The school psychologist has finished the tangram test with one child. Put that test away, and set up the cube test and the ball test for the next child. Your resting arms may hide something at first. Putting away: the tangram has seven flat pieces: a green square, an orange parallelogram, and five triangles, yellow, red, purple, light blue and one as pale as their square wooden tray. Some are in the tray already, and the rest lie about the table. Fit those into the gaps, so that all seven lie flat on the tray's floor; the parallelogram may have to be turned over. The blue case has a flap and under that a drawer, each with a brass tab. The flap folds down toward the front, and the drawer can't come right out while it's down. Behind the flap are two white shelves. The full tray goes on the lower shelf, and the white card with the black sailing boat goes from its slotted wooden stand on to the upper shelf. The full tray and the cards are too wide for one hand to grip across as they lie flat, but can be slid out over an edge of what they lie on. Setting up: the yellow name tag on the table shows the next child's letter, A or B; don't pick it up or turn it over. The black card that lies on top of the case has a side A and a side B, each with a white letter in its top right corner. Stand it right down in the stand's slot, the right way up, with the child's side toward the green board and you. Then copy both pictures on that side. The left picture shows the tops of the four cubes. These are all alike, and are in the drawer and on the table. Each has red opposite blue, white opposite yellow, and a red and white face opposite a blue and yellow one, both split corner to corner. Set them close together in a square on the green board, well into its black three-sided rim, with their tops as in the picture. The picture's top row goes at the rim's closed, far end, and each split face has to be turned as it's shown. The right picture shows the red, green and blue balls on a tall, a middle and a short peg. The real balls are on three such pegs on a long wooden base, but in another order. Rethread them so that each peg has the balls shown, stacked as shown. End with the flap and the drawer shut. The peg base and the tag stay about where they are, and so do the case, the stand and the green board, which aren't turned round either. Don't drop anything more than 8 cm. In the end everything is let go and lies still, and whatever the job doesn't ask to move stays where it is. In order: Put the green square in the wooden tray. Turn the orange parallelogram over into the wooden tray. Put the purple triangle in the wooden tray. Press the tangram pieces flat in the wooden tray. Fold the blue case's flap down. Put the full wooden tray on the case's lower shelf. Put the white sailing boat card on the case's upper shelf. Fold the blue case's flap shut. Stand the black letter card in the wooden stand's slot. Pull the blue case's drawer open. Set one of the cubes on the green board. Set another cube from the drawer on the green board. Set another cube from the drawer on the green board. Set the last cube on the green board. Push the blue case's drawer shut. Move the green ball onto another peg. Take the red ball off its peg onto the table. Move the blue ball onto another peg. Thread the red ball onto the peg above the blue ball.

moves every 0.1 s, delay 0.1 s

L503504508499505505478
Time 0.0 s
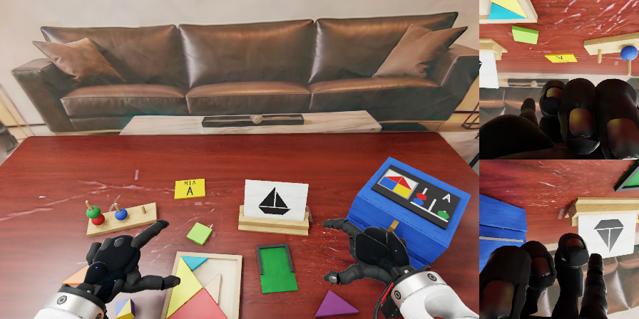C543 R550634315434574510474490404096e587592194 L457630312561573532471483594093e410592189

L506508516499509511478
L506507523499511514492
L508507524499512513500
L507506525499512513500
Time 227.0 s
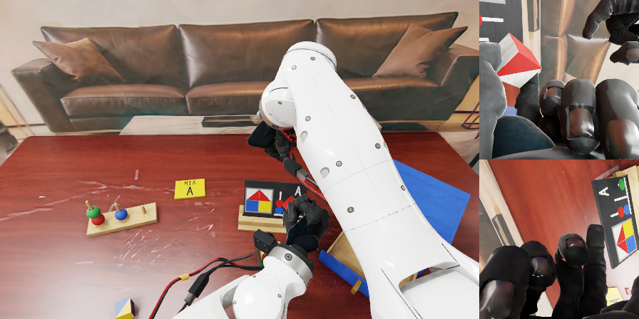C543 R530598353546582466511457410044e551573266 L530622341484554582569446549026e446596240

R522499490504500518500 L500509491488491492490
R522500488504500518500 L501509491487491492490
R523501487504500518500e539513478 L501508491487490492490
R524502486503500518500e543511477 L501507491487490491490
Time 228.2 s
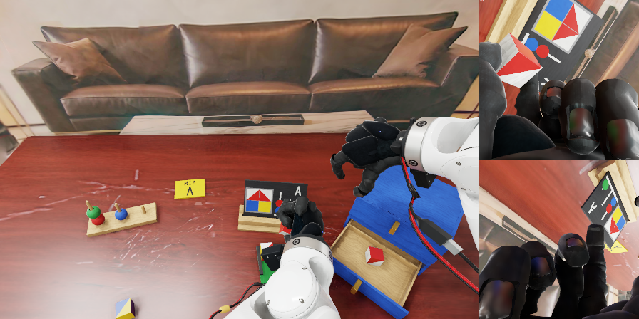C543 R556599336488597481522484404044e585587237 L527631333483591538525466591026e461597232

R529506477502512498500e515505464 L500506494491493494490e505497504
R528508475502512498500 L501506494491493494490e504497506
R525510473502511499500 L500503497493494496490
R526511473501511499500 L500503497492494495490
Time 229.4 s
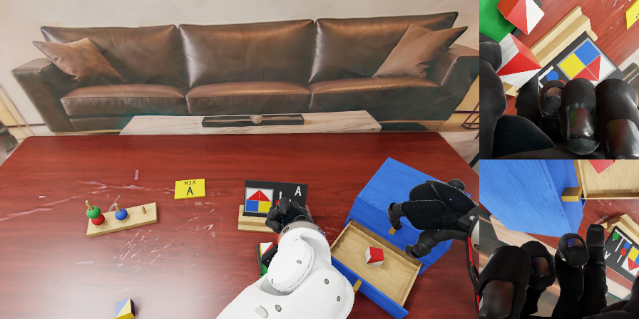C543 R577611313487599490493489401044e588592203 L525637329495600507499493600026e465594235

R501510489 L501502498497498497490e496498508
R502508491500501500500 L500501499498498498490e494498510
R501507492 L498500502499498500490
R501506493 L500500501
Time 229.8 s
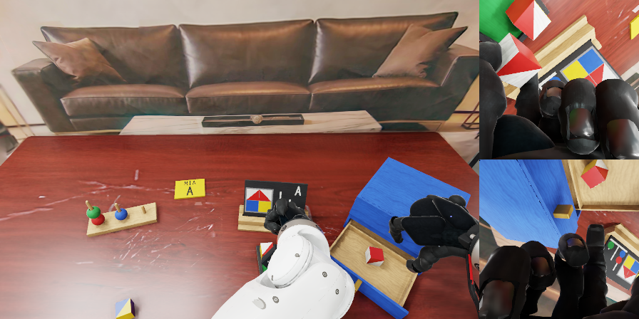C543 R577615309487599490492489401044e587593197 L525638328498600503495497600026e464594237

R501505494 L500501499499499499490
R501504495 L500501499498499499490
R501505494500501500500 Le495498507
R501504495 L501500499499499499490e494498508
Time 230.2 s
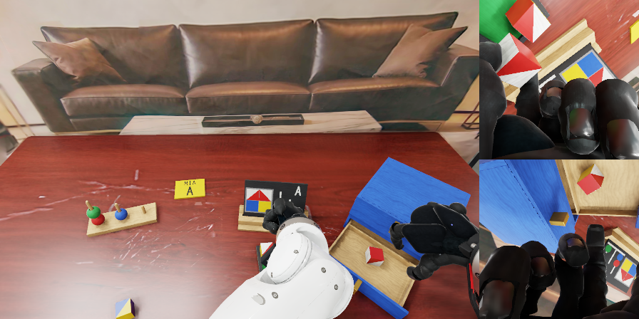C543 R578617307487599490491489401044e586592195 L525639328499600500493500600026e464593238

R501502497 L498499502
hold
hold
hold
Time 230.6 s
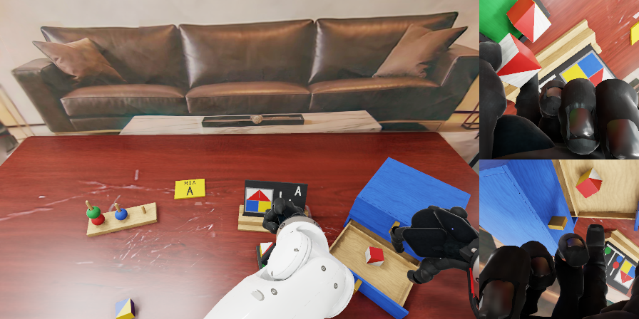C543 R578618306487599490491489401044e586592194 L525638328500600500492500600026e463593240

hold
L501508500
L502516501
L501519500
L501517499
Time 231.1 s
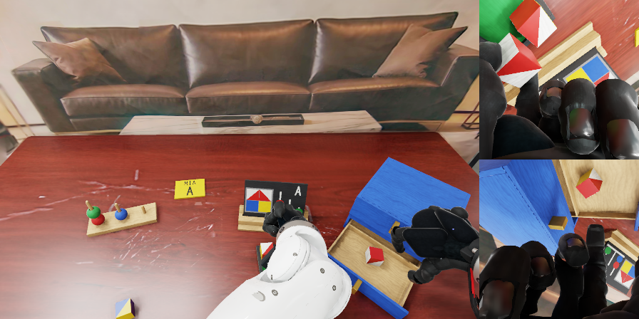C543 R578618306487599490491489401044e586592193 L525643328500600501493499600026e463593240

L501514499
L501508499e497498506
L497503499e492499507
L492499502
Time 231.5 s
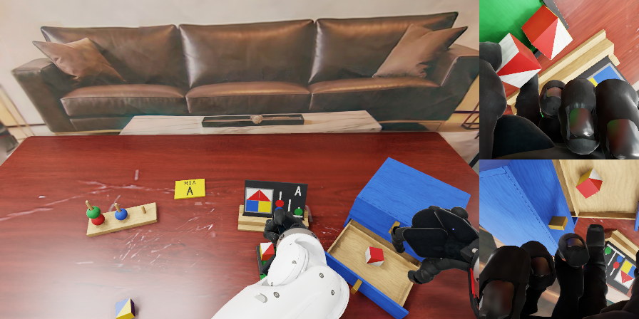C543 R578618306487599490491489401044e586592193 L526647327500600499493501600026e464592240

L494503502
L498506500
L499506499
L500504502
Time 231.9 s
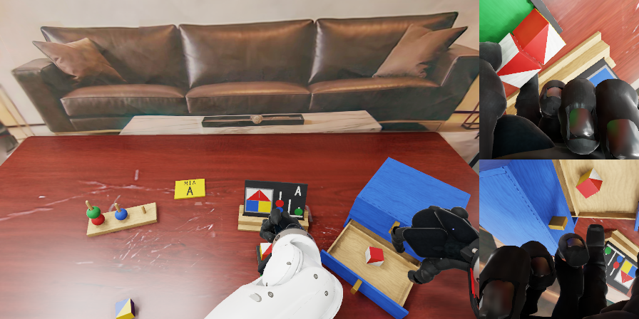C543 R578618306487599490491489401044e586592193 L524648328500600500493499600026e462593241

L500502505
L500500504
L500499502e498498505
Le498498505
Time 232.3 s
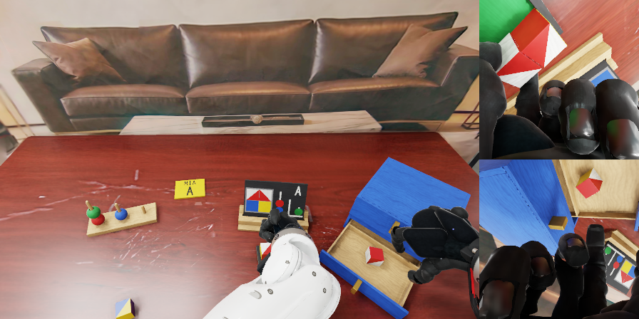C543 R578618306487599490491489401044e586592193 L524650329500600500493500600026e462592241

L499499502
hold
hold
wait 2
L500499500499500499516
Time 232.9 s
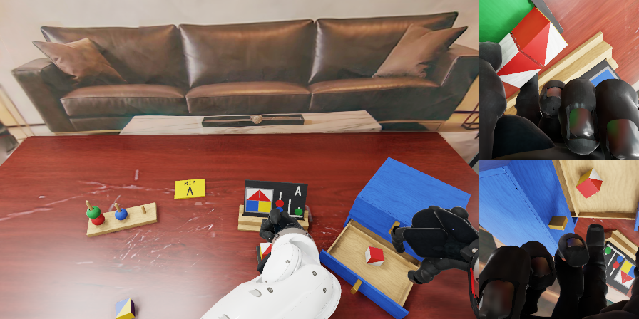C543 R578618306487599490491489401044e586592193 L524649329500600500493500600026e462592242

L500500500499500499516
L500499501500500500509
hold
hold
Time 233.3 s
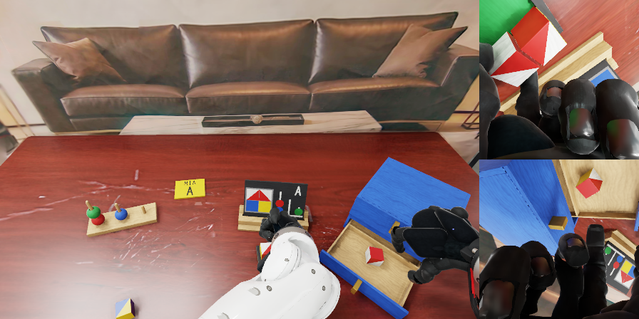C543 R578618306487599490491489401044e586592193 L524649329500600500493500600035e461592243

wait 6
R499504493500503493500
R498509485501505486500
R493513485500504484500 L500487500
R492513490500504484500 L500474500
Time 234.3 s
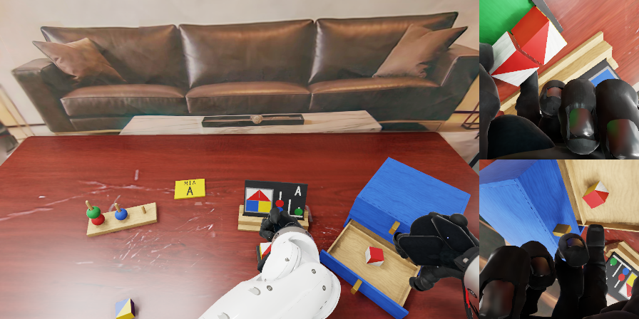C543 R579620303501600492483492402045e584592190 L524649329500600499492501600035e461592243

R492511496500503486500 L487472501502500498500
R492511498499502488500 L473479499502499497500
R495509500499502490500 L466489497
R495508503500503491500 L465491496500499497500
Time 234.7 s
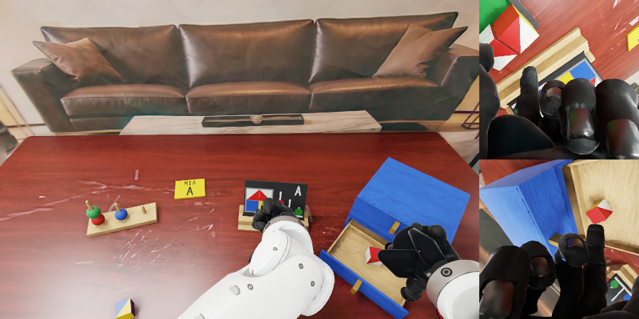C543 R578624301521597492477497403045e583592188 L518639329502600500492500600035e454594242

R496508505500503490500 L464491496500499496500
R495509505500503490500 L460491496501498497500
R496506504500502494500 L474495497
R496507505500501494500 L474496497500499499500
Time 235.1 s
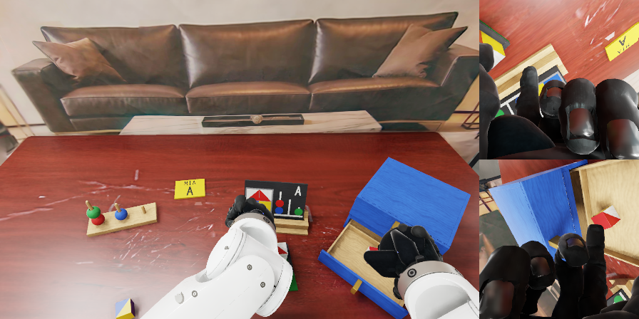C543 R577627303534594491472501404045e581594191 L506635327507600501491500600035e442597238

R499507509500503490500 L469493496500500497500
R496510510499503489500 L460490497501499497500
R496507507500501494500 L473494498
R497507508500501494500 L474494497500499499500
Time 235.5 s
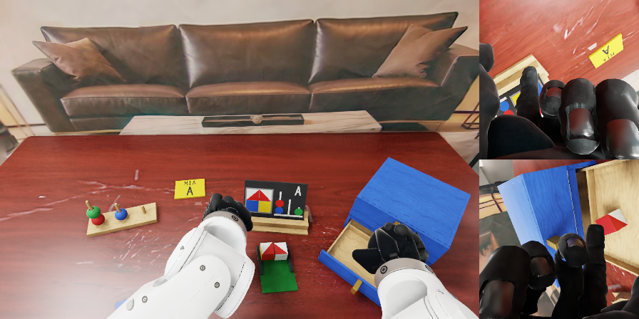C543 R576629306545589490469505405045e579596195 L495632326511599501491500600035e433598234

R499507512500503491500 L470492495500499497500
R496509515500503490500 L461490497501498497500
R497506510500502494500 L474495497
R498506511499502493500 L474495497501499499500
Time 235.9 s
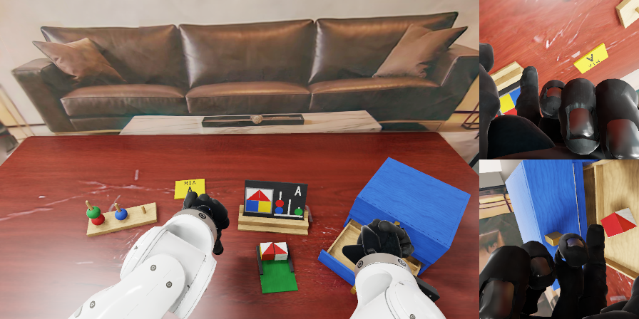C543 R576632310555583489467510406045e576598201 L484628325514599501489500599035e424598230

R499506516500503490500 L470492496500500497500
R497508518500503490500 L463490497501499498500
R498506512500502494500 L473493498
R498505513500502495500 L479496497500499499500
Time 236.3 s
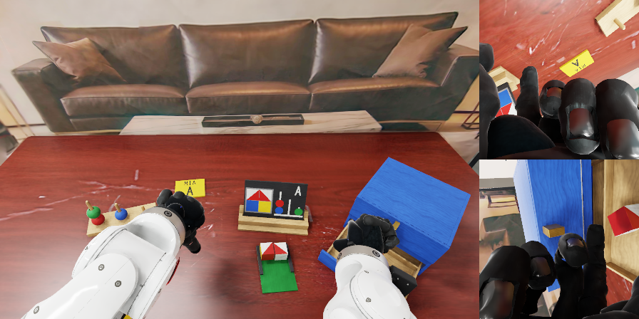C543 R576634316564575487465514408045e573599209 L473625324518598502489500599035e416596225

R499504514500502494500 L481496497
R498504514500501495500 L480495498501499499500
R500504511500501496500 L484496498
R500503509500501496500 L487497498
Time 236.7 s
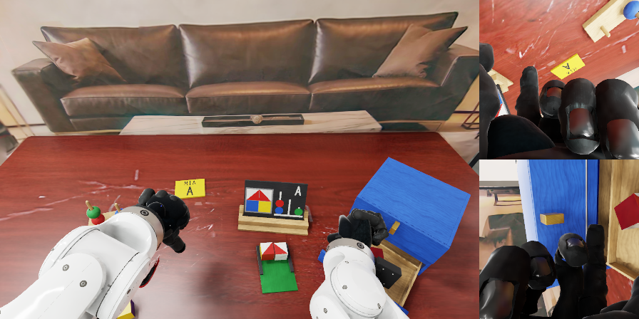C543 R575635321569571486464517408045e570600214 L467623323520598502488500599035e412595222

R500502507499501497500 L490498498
R499502506499501497500 L491498499500500499500
R500501506 L492498499
R500502506500501498500 L491497499
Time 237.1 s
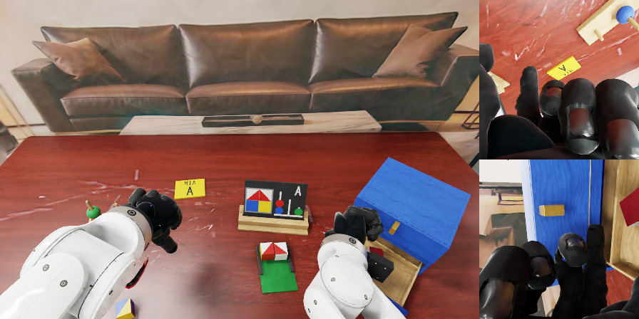C543 R575636323572568485463518409045e568600218 L463622322521598502488500599035e409594221

R500501506 L492498499
R499501504500501498500 L494498499
L496499499
hold
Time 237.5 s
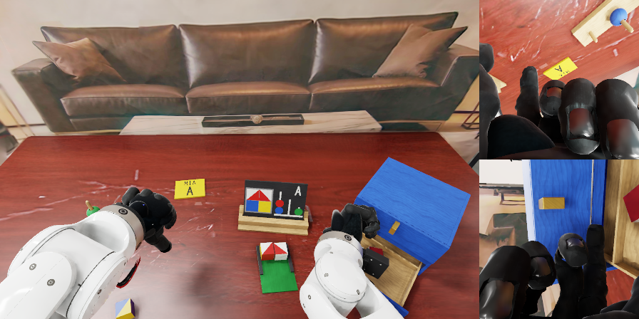C543 R575637325573566484463520409045e567600220 L461622322521598502488500599035e408593220

hold
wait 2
R504508500
R506515500
R505513500
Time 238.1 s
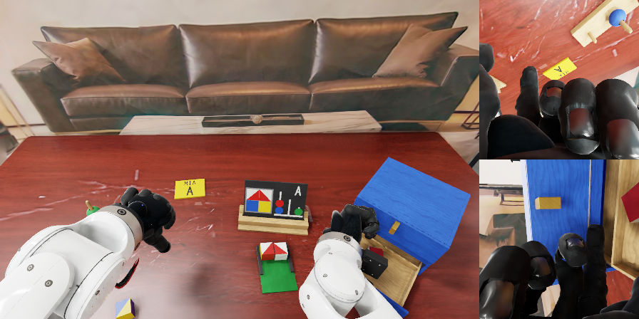C543 R576639325574566484463520409045e567600221 L460622322521598502488500599035e407593220

R505510500
R505510500
R506511499
R504507499
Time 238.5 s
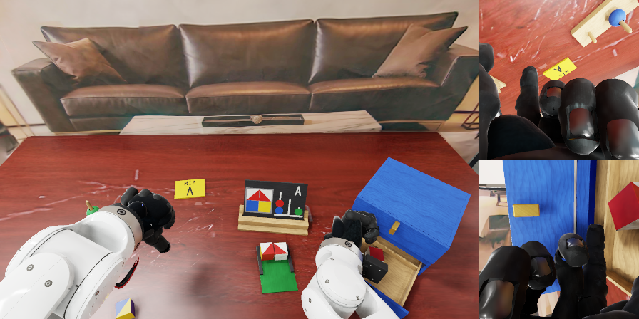C543 R577643325574566484463520409045e567600221 L460622322521598502488500599035e407593219

R503505500
R503505500
R503506500
R504507500
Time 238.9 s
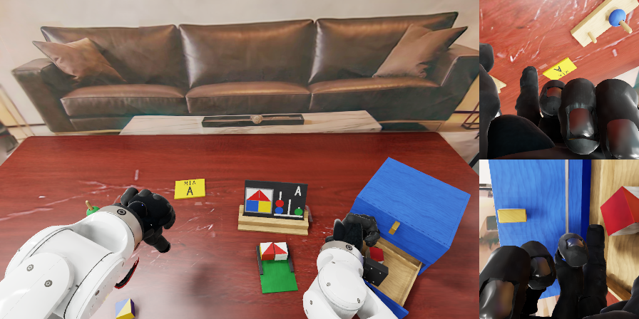C543 R578645325574566484463520409045e567600221 L460622322521598502488500599035e407593219

R504507500
R503504500
R502501500
hold
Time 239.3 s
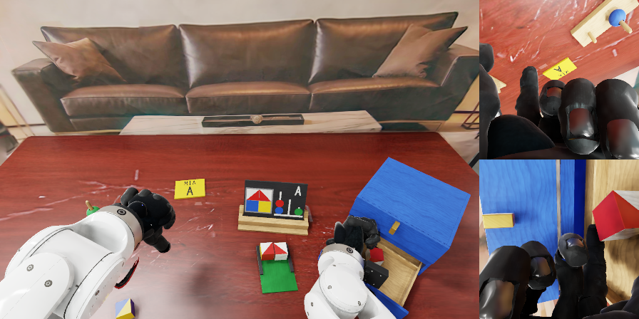C543 R579647325574566484463520409045e567600221 L460622322521598502488500599035e407593219

hold
hold
R501500501500500500463
R501500500500500500463
R500500500500500500483
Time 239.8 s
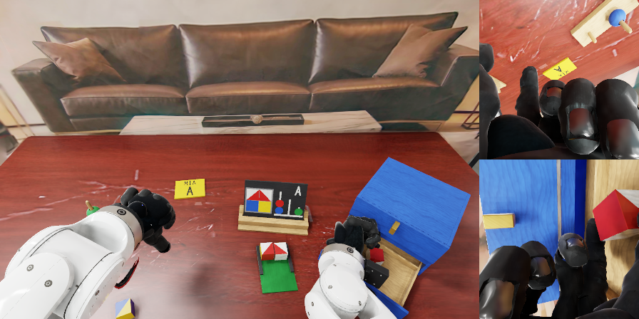C543 R580647325574566484463520409029e568600221 L460622322521598502488500599035e407593219

R500500500500500500483
R500500500500500500483
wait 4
R498495500
R495490500
R492482501
R490478501
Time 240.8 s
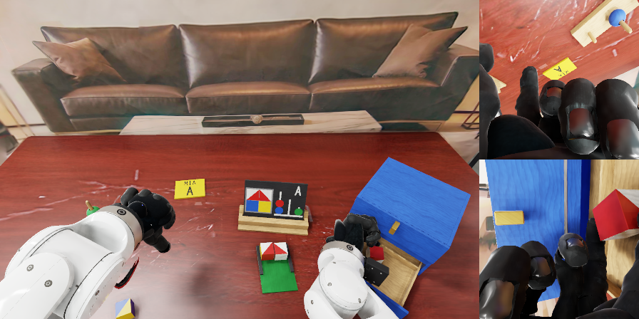C543 R579645325574566484463519409029e568600221 L460622322521598502488500599035e407593219

R488475502
R488474502
R492484502
R496493502
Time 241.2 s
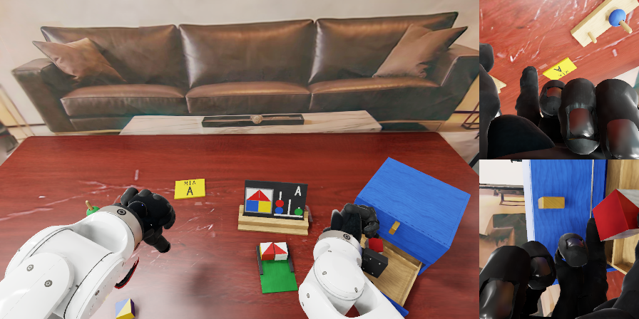C543 R575635326574566484463520409029e567600221 L460622322521598502488500599035e407593219

hold
hold
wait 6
R488495496499494496490 L508491508497505501514
R475490493499489492490 L516481517493510502514
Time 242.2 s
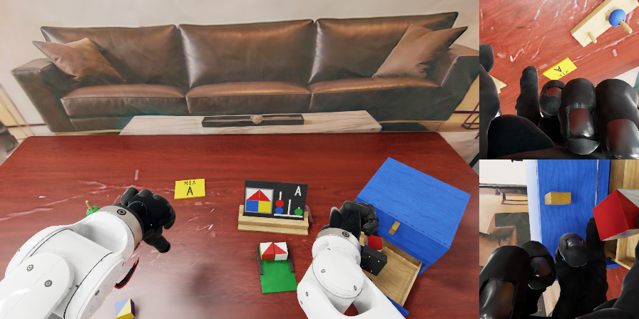C543 R574634326575565485464520409029e567600221 L461622322521598500490502599039e408593221

R475492492499490493490 L516476522495509502507
R474492491498490493490 L517474521495509502500
R471489491498488491490 L521476518492511503500
R476492493499490493490 L516479517495509503500
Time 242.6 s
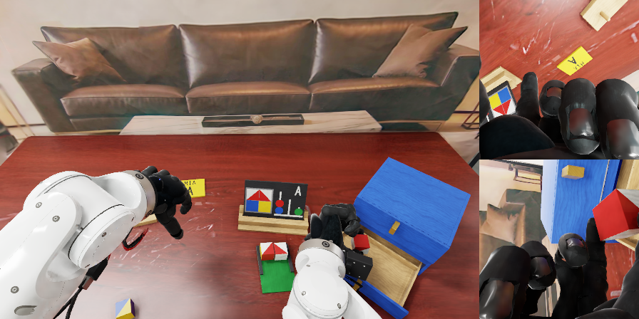C543 R563629323583555496481522404029e569600218 L467615327516598486504513599049e412591235

R477492492499490493490 L517480514495509502500
R472490491498488491490 L520483510492511503500
R475493492498490493490 L517484510494509502500
R476492493499490493490e512496505 L517484508494509502500
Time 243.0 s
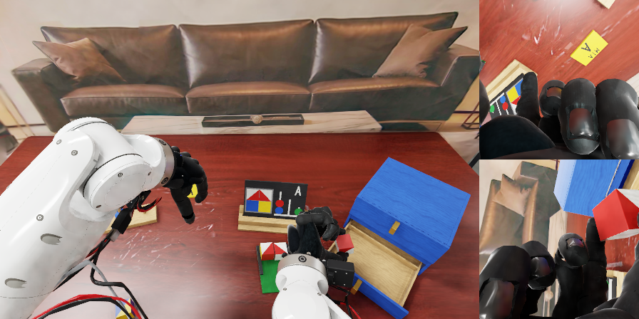C543 R551625320589545509499521402029e572599217 L475607332509596473519525595049e419585250

R472489492499488491490e514495508 L519486505492511504500
R476490494499490493490 L517487506495509503500
R476490494499490493490 L518487504494509502500
R473488493499488491490 L519489501491511503500
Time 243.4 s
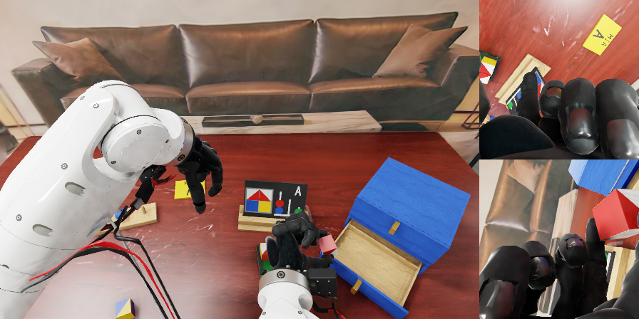C543 R543621317591536520514519403029e575598219 L480604332502593464530534589049e424580258

R476491494499490494490e510494512 L517489502494509503500e509477522
R476491493499490493490e511493516 L518490500494509503500e507475521
R472486494499488490490 L516491499492511504500
R476490494499490493490 L513492500494509503500
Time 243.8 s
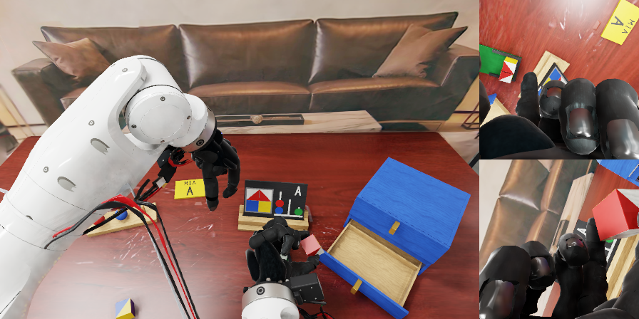C543 R533617314591526533530515406029e577596223 L487601331492588453541546579049e429572266

R476490494499490493490 L517492498494509503500
R472488493499488491490e506493517 L520493494492512504500e516473517
R476490494499490494490e506492519 L518494495494509503500e510474515
R477488495500490493490 L513494496495509504500
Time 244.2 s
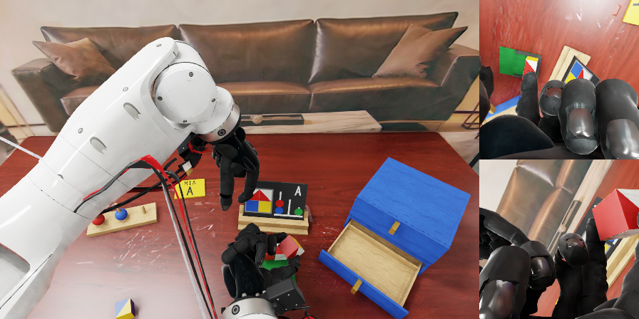C543 R522612311587517546545509411029e578595227 L495599329481582446550555566049e436564272

R472487493499488490490 L516496491492511504500
R476491494499490493490 L517497492494509503500
R477491494499490494490e500493517 L517499489494509503500e515479508
R476490494499490493490e500491520 L517501485493510503500e514478508
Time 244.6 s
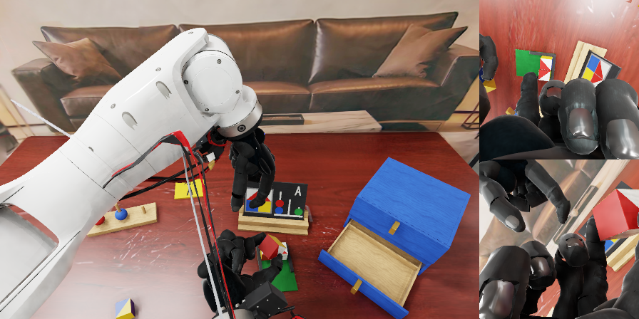C543 R511608309580508559559501420029e578593233 L502598324470574440558564551049e443557276

R477488494500490493490 L512500489495509505500
R486493497500494496490 L508499494497505503500
R495498499 L508501492497504502500
L507502490497505502500e505487503
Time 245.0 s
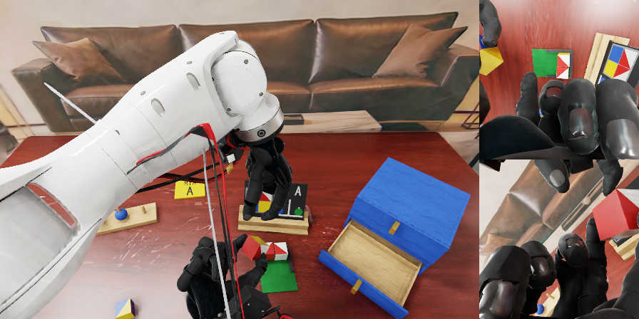C543 R505605307575503566566497425029e578591238 L505599320462570439559569542049e448552277

Re501496508 L508502490497505502500e504485504
Re501495508 L502501496499503503500
L503501497499502502500
L505501495498503501500
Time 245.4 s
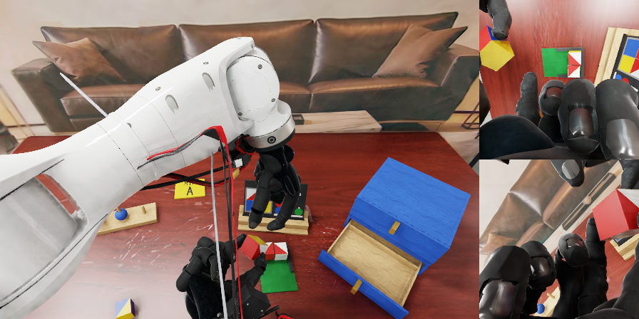C543 R505605307575502566566497425029e578590239 L508600317457567439560571536049e450549278

L504501495498503501500e504487502
L504501495498502501500e502485503
L499501499500502503500
hold
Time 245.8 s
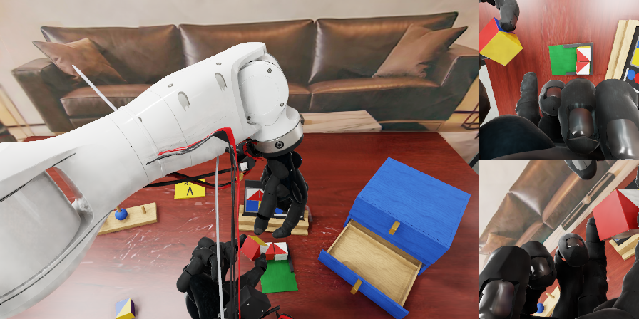C543 R505605307575503566566497425029e578590239 L510600314455564438561573531049e451546279

hold
Le500494501
Le500494501
L498499502
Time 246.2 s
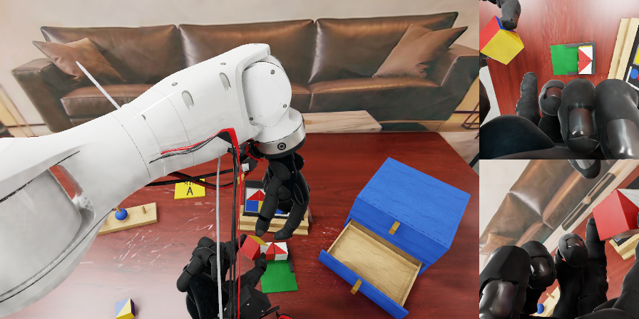C543 R505605307575503566566497425029e578590240 L510601313454564438561573530049e452545279

hold
hold
hold
L498503494501500500500
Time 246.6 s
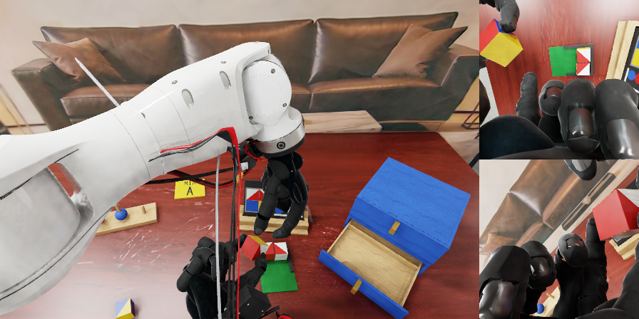C543 R505605307575503566566497425029e578590240 L510600314453564439561573530049e451544279

L496505489
L494507488501500500500
L495506492e486496502
L496506494e489493502
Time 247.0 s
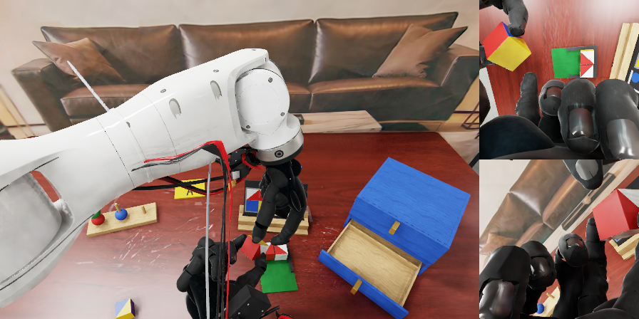C543 R505605307575503566566497425029e578590240 L509602310454565439561573532049e446546279

L494505497
L495504496
L496505495
L496506494
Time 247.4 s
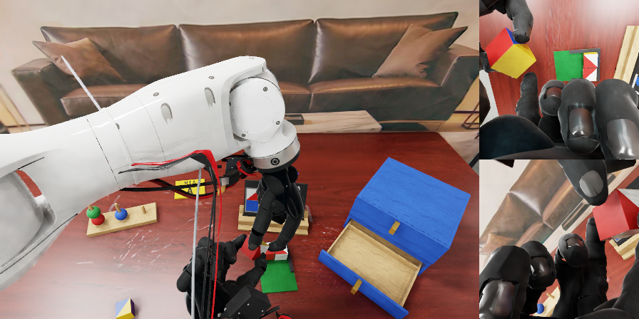C543 R505605307575503566566497425029e578590240 L507603309454565440561573532049e443544279

L496506495e494496501
L498504497e497494501
L498501500
hold
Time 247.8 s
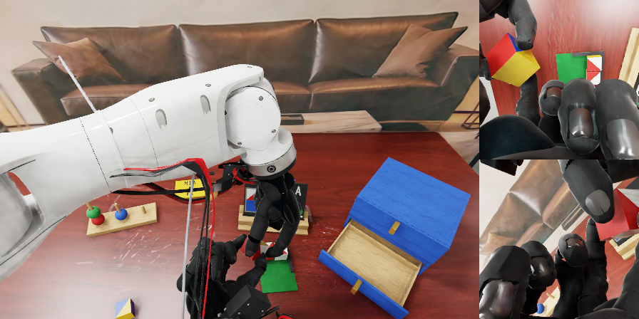C543 R505605307575503566566497425029e578590240 L506605307454565439561573532049e441544279

hold
hold
L500500500500500500460
L500500500500500500460
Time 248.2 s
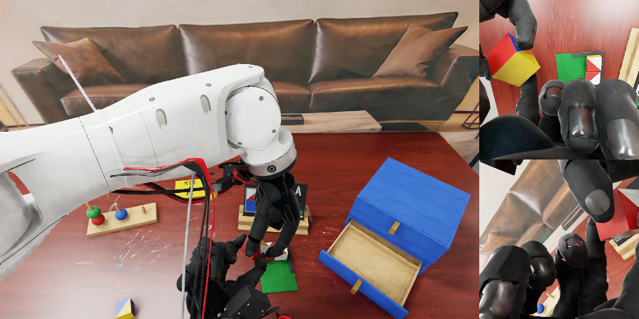C543 R505605307575503566566497425029e578590240 L506605307454565439561573532038e441544279

L500500500500500500484
L500500500500500500486
L500500500500500500486
L499500500500500500486
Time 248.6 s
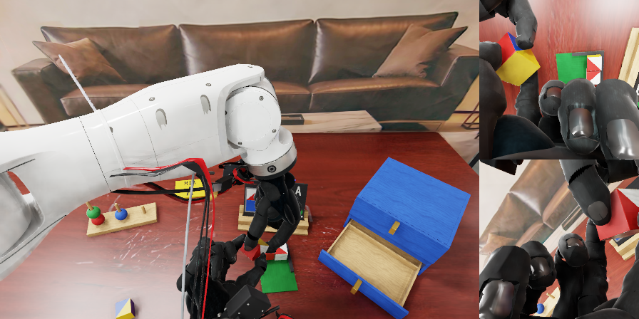C543 R505605307575503566566497425028e578590240 L506605307454565439561573532026e441543279

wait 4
R500500500500500500523
R500500500500500500523
R500500500500500500514
hold
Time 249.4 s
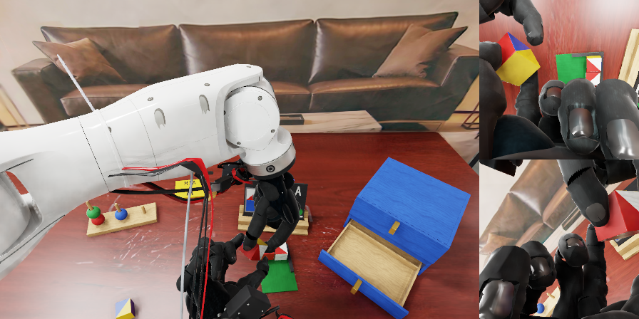C543 R505605307575503566566497425044e578590240 L506605307454565439560573532026e440543279

hold
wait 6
R490494491
R480488481
R478489480
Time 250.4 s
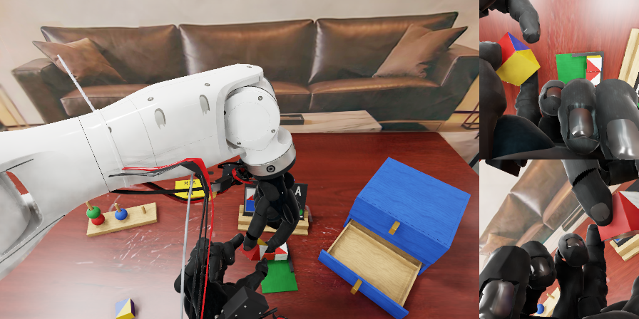C543 R502602304575502566566497425045e576591239 L506605307454565439561573532026e440543279

R481507483497499505500
R483522484495499509500
R484526485495499509500
R499525485496502511500e502503491 L504502503e507494501
